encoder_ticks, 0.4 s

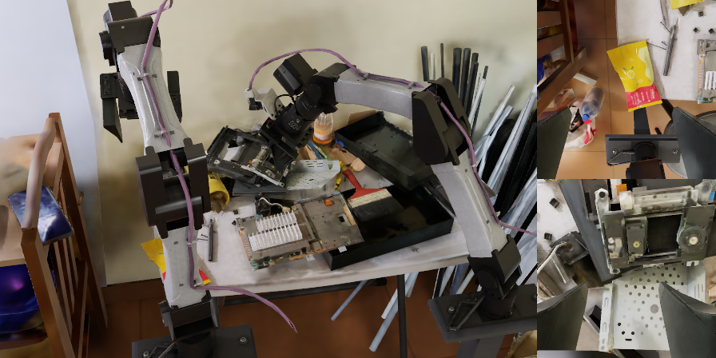R joints 38 127 115 -47 -11 -16, 404 50 121, 29 46 -84, 84 -54 -1, 63. L joints 11 86 111 -87 4 11, 280 337 314, 48 1 -88, -1 -100 -2, 87. Camera -663 266 967, 76 -13 -64, -17 -99 0
2478,3489,3359,1514,1924,1864,63,2170,3025,3313,1062,2099,2171,87

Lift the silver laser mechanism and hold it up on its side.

2481,3490,3367,1520,1909,1862,62,2170,3025,3313,1062,2099,2171,87
